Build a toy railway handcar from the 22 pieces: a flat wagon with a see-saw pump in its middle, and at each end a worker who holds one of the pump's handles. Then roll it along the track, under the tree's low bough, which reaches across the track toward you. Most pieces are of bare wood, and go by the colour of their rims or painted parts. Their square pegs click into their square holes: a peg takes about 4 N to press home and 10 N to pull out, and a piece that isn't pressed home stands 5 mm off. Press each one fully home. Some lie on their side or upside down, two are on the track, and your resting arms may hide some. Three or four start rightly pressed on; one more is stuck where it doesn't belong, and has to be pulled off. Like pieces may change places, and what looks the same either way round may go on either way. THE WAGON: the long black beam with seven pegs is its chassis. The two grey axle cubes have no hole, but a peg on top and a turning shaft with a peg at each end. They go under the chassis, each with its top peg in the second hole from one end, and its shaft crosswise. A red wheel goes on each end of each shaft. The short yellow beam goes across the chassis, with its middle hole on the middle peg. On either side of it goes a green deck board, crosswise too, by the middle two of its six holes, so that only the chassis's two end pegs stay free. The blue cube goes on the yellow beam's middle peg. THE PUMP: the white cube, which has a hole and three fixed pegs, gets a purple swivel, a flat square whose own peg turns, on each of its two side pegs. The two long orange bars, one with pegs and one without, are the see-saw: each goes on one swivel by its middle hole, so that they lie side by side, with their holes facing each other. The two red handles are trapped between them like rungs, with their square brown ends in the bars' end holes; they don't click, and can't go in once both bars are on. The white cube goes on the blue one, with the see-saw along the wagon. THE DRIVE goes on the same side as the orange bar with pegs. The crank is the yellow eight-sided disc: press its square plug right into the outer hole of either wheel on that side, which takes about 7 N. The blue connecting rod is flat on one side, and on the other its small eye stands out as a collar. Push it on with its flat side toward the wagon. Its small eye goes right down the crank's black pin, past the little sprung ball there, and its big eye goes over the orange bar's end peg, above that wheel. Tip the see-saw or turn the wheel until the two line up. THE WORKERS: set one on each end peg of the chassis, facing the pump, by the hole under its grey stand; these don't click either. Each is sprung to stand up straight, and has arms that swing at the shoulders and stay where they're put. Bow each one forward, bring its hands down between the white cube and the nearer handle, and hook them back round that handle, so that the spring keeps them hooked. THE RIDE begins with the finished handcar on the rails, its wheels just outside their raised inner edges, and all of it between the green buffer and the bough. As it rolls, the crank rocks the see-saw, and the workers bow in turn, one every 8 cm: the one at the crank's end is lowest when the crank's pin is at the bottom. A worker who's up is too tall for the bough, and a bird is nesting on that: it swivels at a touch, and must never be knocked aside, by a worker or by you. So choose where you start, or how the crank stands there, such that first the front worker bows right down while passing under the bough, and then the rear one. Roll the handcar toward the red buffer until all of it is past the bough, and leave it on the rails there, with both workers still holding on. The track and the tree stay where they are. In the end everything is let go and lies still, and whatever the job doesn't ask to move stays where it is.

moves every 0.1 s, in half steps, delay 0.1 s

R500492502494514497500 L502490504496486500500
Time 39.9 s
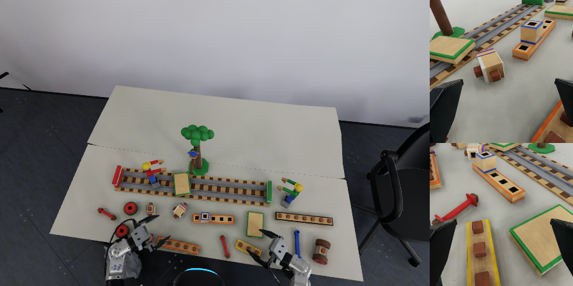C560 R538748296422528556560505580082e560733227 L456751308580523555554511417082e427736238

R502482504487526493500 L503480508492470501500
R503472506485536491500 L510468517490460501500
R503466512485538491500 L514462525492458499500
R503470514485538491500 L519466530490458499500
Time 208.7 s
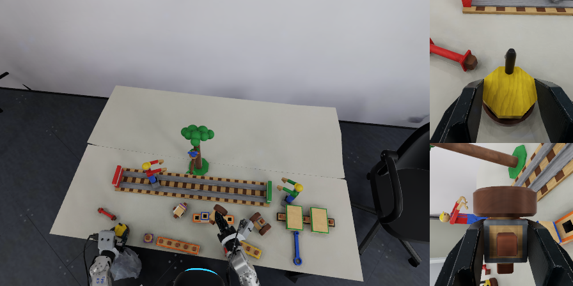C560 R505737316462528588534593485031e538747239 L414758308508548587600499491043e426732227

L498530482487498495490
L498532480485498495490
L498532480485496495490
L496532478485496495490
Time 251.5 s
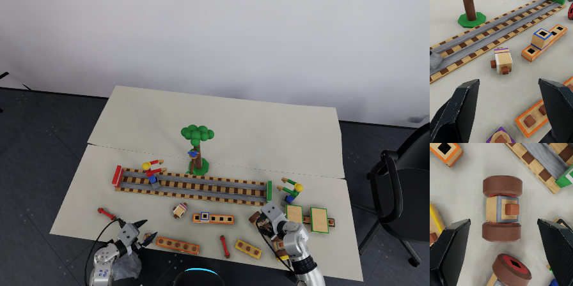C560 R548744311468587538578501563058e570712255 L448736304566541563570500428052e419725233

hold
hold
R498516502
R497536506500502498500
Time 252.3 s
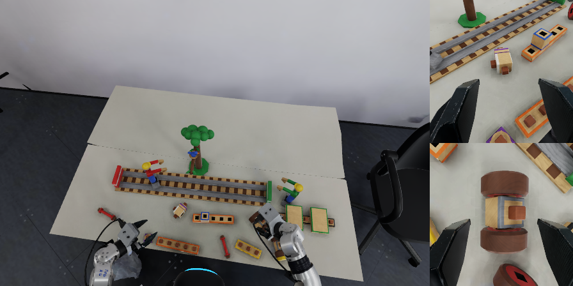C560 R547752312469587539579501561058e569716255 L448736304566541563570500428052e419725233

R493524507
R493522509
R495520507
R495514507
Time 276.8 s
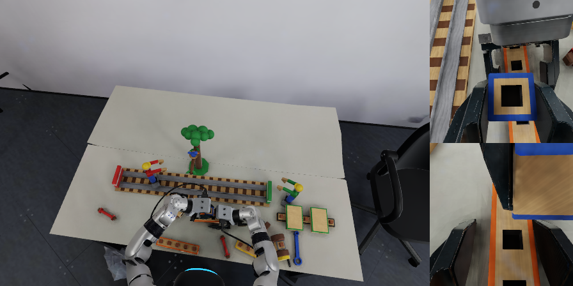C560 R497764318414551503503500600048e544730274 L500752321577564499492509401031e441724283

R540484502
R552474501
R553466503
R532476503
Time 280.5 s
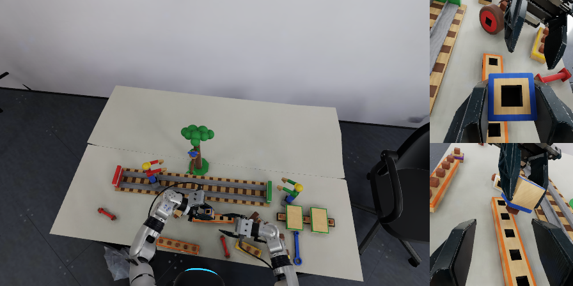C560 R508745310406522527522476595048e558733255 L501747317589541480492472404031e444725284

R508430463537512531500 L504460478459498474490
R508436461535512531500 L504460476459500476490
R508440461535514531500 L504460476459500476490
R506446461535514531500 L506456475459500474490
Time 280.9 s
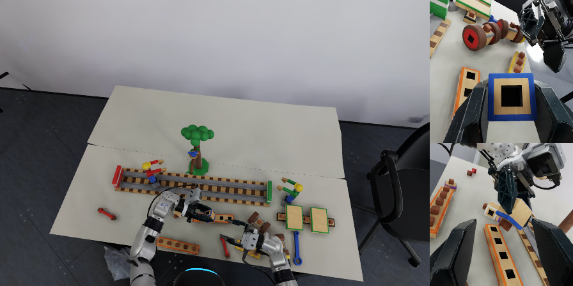C560 R510735303407499536534463587048e559735245 L501741314594522474488451414031e444725284

R506452461535514531500 L505456473459500474490
R502462462535512529500 L505456473459500474490e487504493
R498468462533512527500 L505456473461502474490e487504491
R481470474533512527500 L505458471459502474490
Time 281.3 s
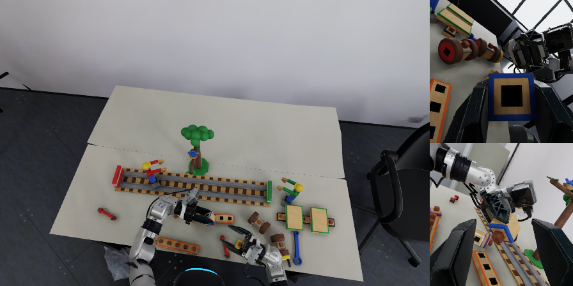C560 R511727296414471541550455574048e554740237 L501733310596499473479433429031e443727282

R466474483531514525500 L505460471459502474490
R471486491520508516500 L503456474459500474490
R481498492509502505500 L506454475461500474490
R491504495 L503452474461502474490
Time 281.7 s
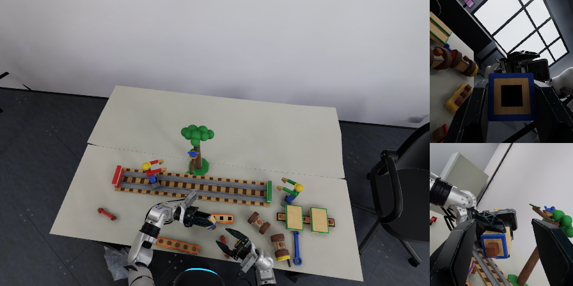C560 R508723295421456542561452563048e548744236 L502728305595480476470421447031e442730279

R491504495 L504454476463502475490
R491504495 L502466482474502482490
R491506495 L502470484478502484490
R491506495 L501476486480502484490
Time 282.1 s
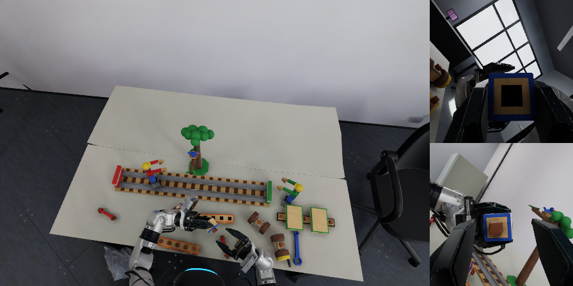C560 R508723295421455542561451563048e548744236 L502722303592466482462416461031e442734276

R491506495 L500476484478502484490
R491504495 L501478488483502486490
R491504495 L501478486481502486490
R494504497 L501478486478502484490
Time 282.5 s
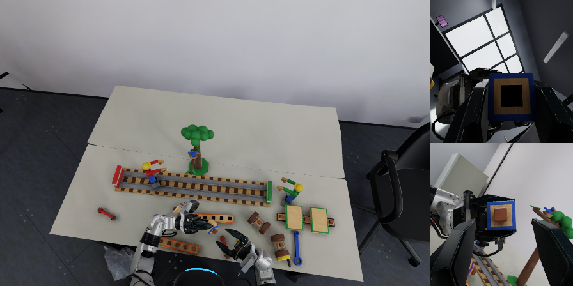C560 R508723294421455542560451563048e548744236 L502719302590457487455415471031e443737273

R496504496 L501478486474502482490
R496504496 L501482488483504486490
R496502496 L501488492491504491490
R496504496 L501494494
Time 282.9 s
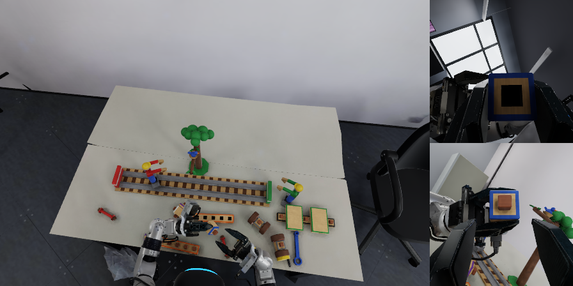C560 R508723294421455542560451563048e548744236 L502717301586450493450416480031e445739270

R496504496 L501496494
R496504496 L501496494
R494504497 L501496494
R494504497 L503496494
R496502496 L503496494
R498502496 L503496494
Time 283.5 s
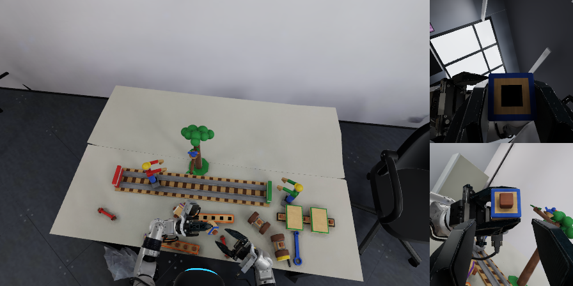C560 R507723294421456541560451563048e548744236 L502717301586450493449416480031e445739270

R498502498 L501496492
R498502498 L501496492
R496502498 L501498494
R496502498 L501500494
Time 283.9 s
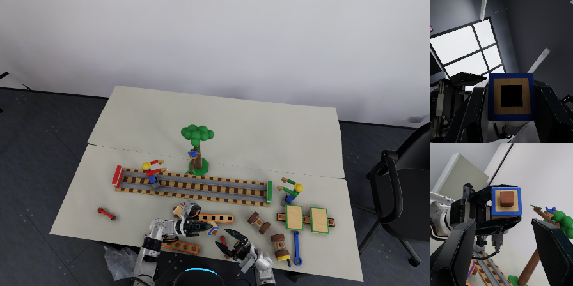C560 R507723294421456542560452563048e548744236 L502717300586449493449416480031e445739270

R496502498 L502500496
R498502498 L504500496
L504500496
L502500496
L502500496
L502500496
L502500496
L504500496
R489492507 L504500496
R477484514502500500500 L502500496
R472478521 L502500496
R472480521504498500500 L502500496
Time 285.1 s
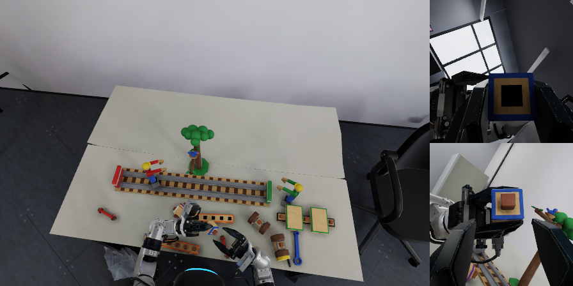C560 R504721296421455541560451563048e547744237 L502716300586449492449417480031e445739270

R479486514 L502500496
R483490510 L502500496
R485492510 L502500496
R483488508 L502500496
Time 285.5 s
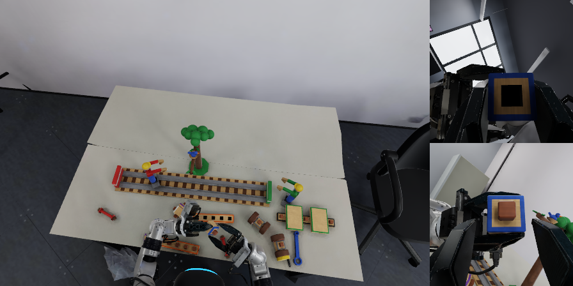C560 R501720298420455540560451563048e545745240 L502716300586449492449417480031e445739270

R485488508 L502500496
R484490506 L502500496
R484490506 L502500496
R486490505 L502500496
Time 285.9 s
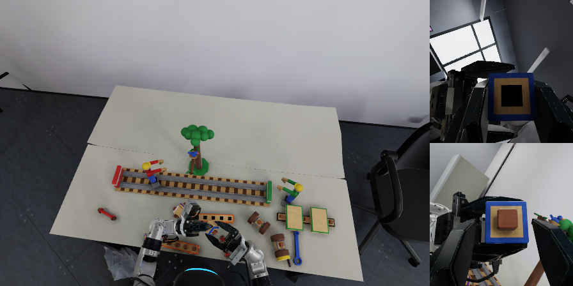C560 R499718300420455540560451563048e544745242 L502716300586449492449417480031e445739270

R492492503 L502500496
R496494500
R498496500
R498496500
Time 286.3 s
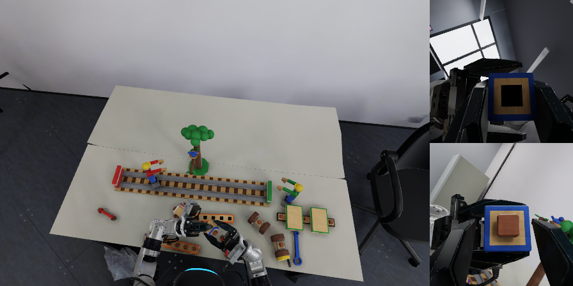C560 R498718300420455540560451563048e544745242 L502716300585449492448417481031e445739270

hold
hold
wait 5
R500500500502500500460
R500500500500500500460
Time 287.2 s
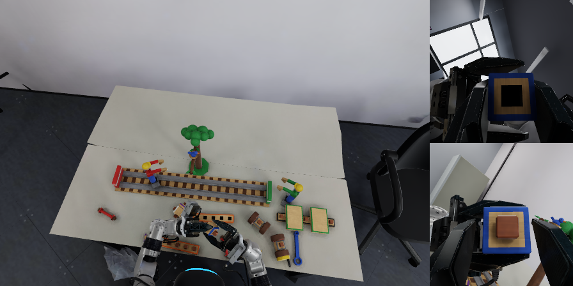C560 R498718300420455540560451563042e544745242 L502716300585449492448417481031e445739270

R500500500500500500466
R500500500500500500470
R500500500500500500470
R500502500500500500470
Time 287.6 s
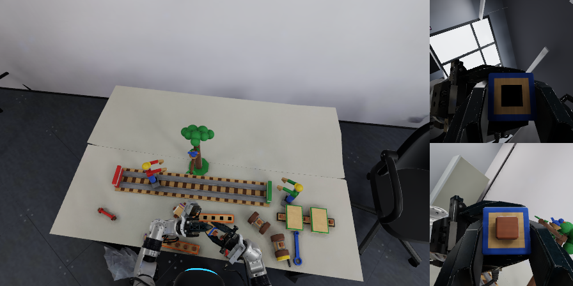C560 R498717300420455540560451563031e544746242 L502716300586449492448417481031e445739270

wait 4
L502500498500500500518
L502502496500502500518
L502502496500502500515
L500500498
hold
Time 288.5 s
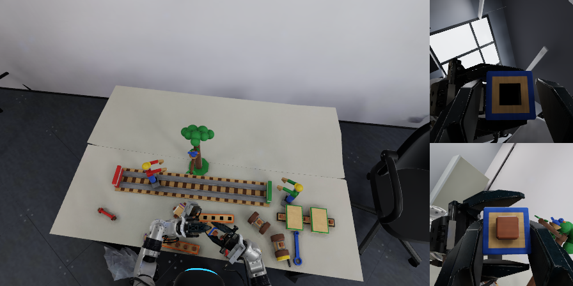C560 R498718300420455540560451563031e544746242 L502716299585448491448417481047e444739270

hold
L486510503
L476516504
L472522505
L482516504
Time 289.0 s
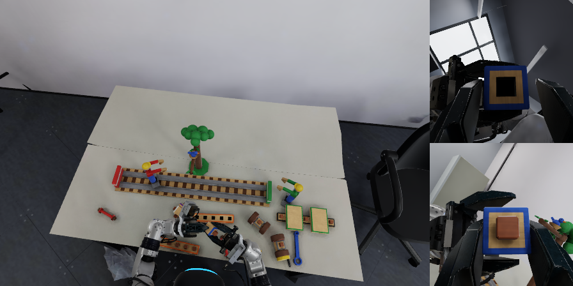C560 R498718300420455540560451563031e544746242 L499717299585448490447417481047e443738270

L486516503
L486514503
L484516506
L484514506
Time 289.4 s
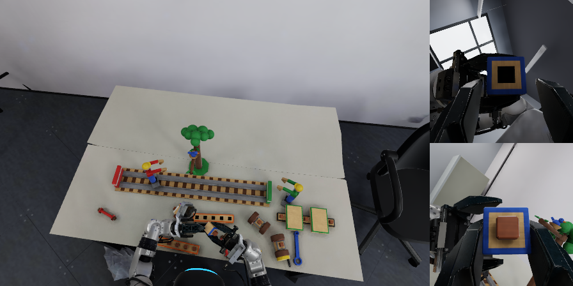C560 R498718300420455540560451563031e544746242 L496719300585448490447417481047e441738270

L484514506
L484512504
L488512503
L494508503
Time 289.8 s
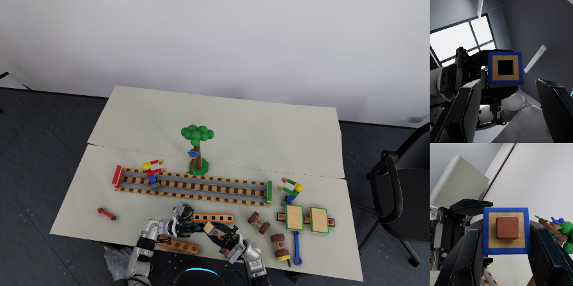C560 R498718300420455540560451563031e544746242 L494721300585448490447417481047e440737270

L498506504
L498504504
L498506504
L498504504
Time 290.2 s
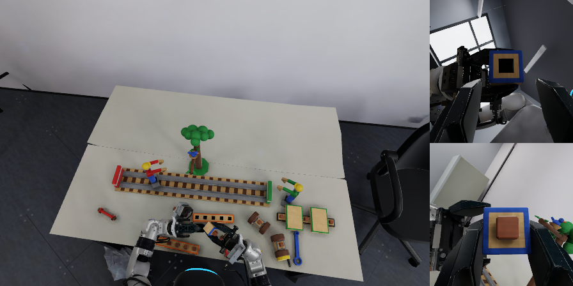C560 R498718300420455540560451563031e544746242 L494721300585448490447417482047e439737270

L498504504
L498504502
L500504502
L500504502
L498502504e492494503
L498502502e492494503
L498502502
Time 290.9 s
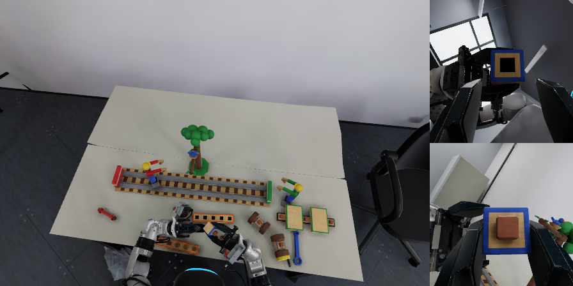C560 R498718300420455540560451563031e544746242 L493722300585449490448417482047e439737270

L500500504
L500502504
L498500504
L498500504
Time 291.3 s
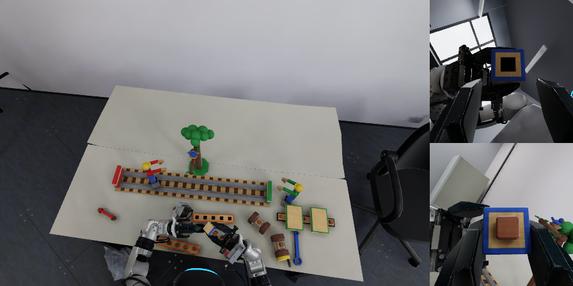C560 R498718300420455540560451563031e544745242 L494722300585449490448417482047e438736270

R504502500487502491490 L499502506515494507523
R508506499474502480490 L499504506527490513523
R518514498465504473490 L501508510538488518513
R526516497462506478490 L501510512542488518500
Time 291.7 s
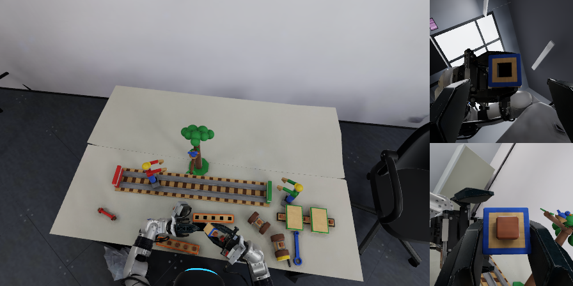C560 R498719299417466543555451567031e547744240 L493722300588453489452417473069e437735270

R534520497462506478490 L502514518542486520500
R540524496462506478490 L502518520542486520500
R546526496462506478490 L502518524542486520500
R547530491462506478490 L501520526544486520500
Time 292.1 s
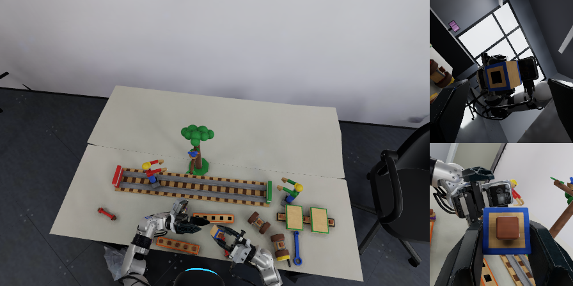C560 R504724298414493551550460577031e557737234 L494725303593468485465422448069e436733272

R549532491461506476490 L501522528544486520500
R551534491463506475490 L499522528544486520500
R553534491463506475490 L499522530542486520500
R555536491463506475490 L497524532542486520500
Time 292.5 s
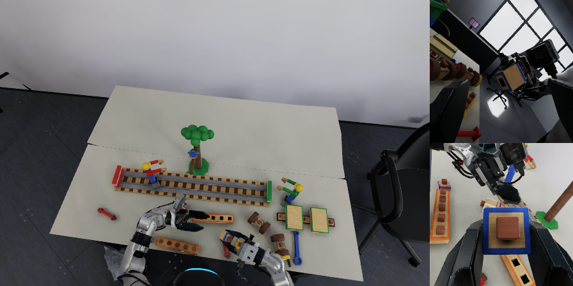C560 R512731296417519552546471584031e564729231 L495728307597482486477435428069e436732274

R555536491463506475490 L499522534542486520500
R555538491463506475490 L497524534542486520500
R558540492463506475490 L497522534542484522500
R560544492461508474490 L497524534542484522500
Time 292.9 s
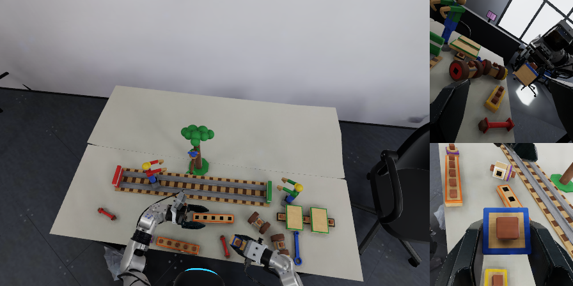C560 R519737293421539547543481588031e568722230 L495732311599493489487449415069e436731274

R558548492461508474490 L497520534544484522500
R554546493463508475490 L499518530542488518500
R540534496476508484490 L498510522531490513500
R528532497481506488490 L498508520525492512500
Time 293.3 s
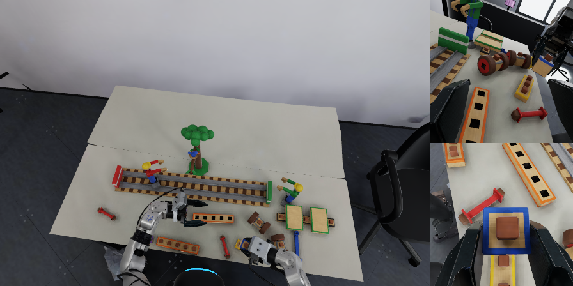C560 R528745292430561537543495590031e571716232 L495736316600506497499471404069e436731275

R522532500485504489490 L500506518521492510500
R522534502487504487490 L498508516519494510500
R522530500489504489490 L497504514517494506500
R520524500491504491490 L497504512515496507500
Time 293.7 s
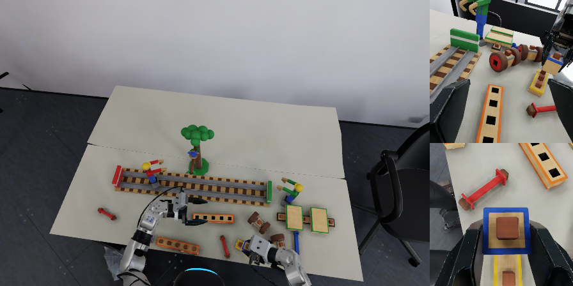C560 R529750291433567532544500590031e571715233 L495737318599511501503480402069e436731275

R520520502493504491490 L497502512513496505500
R518516504493504493490 L499502510511496505500
R517510504497504492490 L497504514517492508500
R515504505499504494490 L498508516525490512500
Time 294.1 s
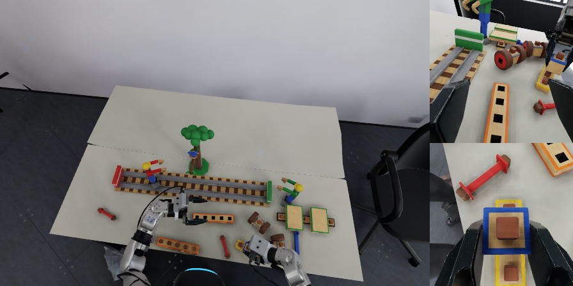C560 R530753290435569530544503590031e571715234 L495738319599514504506486401069e436731274

R513502505 L498508516527492513500
R511500507 L497504512519494508500
R511500507 L497500508511496505500
R511498507 L497498506506498501500
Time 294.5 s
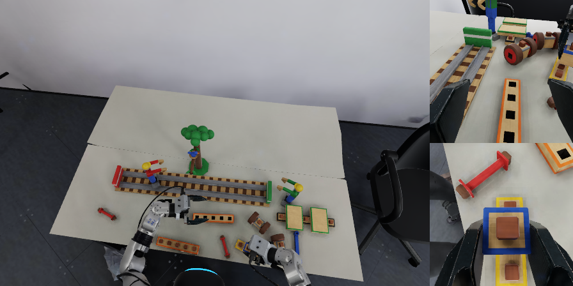C560 R530753290435570530544503590031e571715234 L496739320598517508509496400069e436731274

R511498507 L495498507
R511498507 L495500507
R511498507 L495500507
R513498507 L495500507
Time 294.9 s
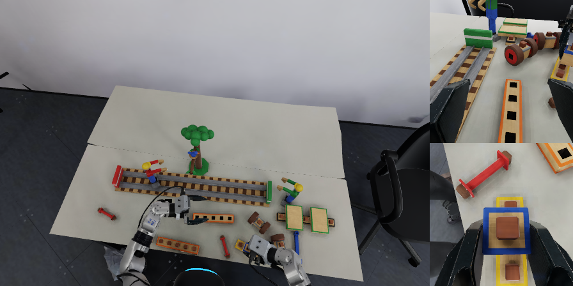C560 R530753290435570529544503590031e571715234 L496739320598517508509498400069e436731274

R513498507 L497500506
R511498507 L497500506
R509498505 L495500507
R509498505 L495500507
R509498505 L497500506
R509498505 L497500506
R509498505 L497500506
R509498505 L497500506
R509498505 L496500504
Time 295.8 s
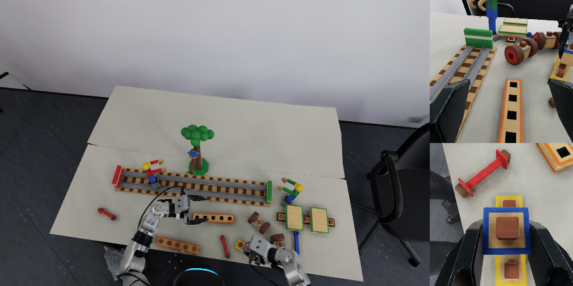C560 R531753290436570530545503589031e571715234 L496739320598517508509498400069e436731274

R507498505 L497500506
R504498504 L497498506
L497500506
L497500506
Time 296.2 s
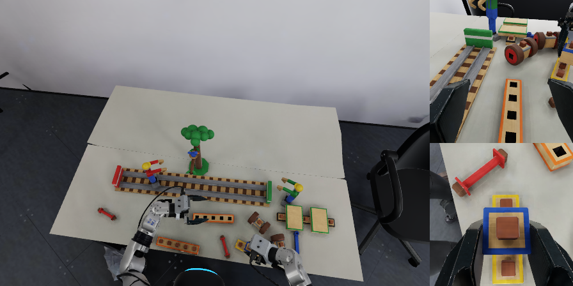C560 R531753291436571531545502589031e571715234 L496739320598517508509498400069e436731274

L497500506
L497498506
R502504502498500502490 L497498506
R502506504496498504490 L496498504
R500508504 L496498504
R498510498 L496498504
R496508496 L496498504
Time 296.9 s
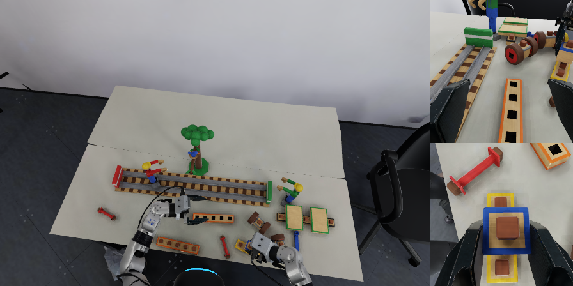C560 R532754292436570530545503589031e571715235 L496739320598518508509498400069e436731274

R496504498 L496498504
R496502498 L496498504
L496498504
hold
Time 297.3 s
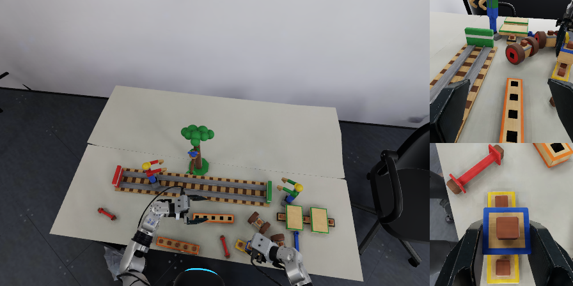C560 R532754292436571530545503589031e571715235 L495739320598518509509498400069e436731274

hold
hold
hold
hold
hold
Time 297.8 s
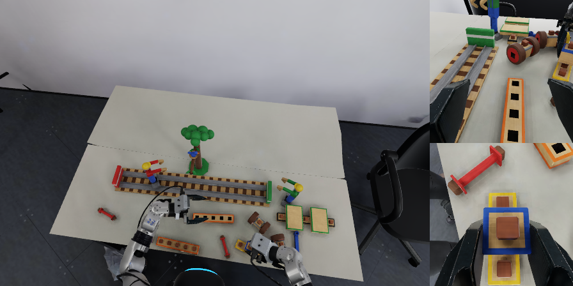C560 R532754292435570530545504589031e571716235 L495739321598518509510499400069e435731274

hold
R500504500
R500506498502500500490
R500508498
R500508500
R500510500
R500512500
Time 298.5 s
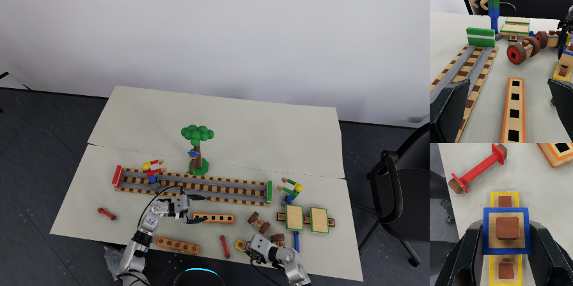C560 R532756291435570530544503590031e571716235 L495739321598518509510499400069e435731274

R502508500
R502504500
hold
hold
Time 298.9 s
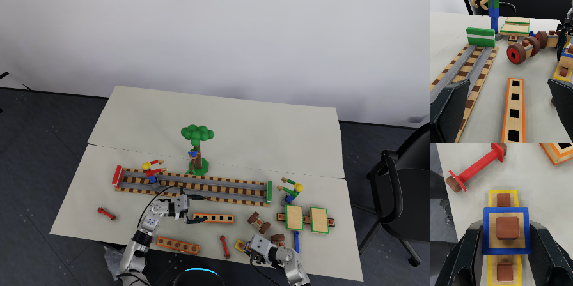C560 R532757291435570530544503590031e571717235 L495739321598518509510499400069e435731274

hold
R502508500
R504514498498502498490
R504518496
R505520493494502497490
R509522491491504495490
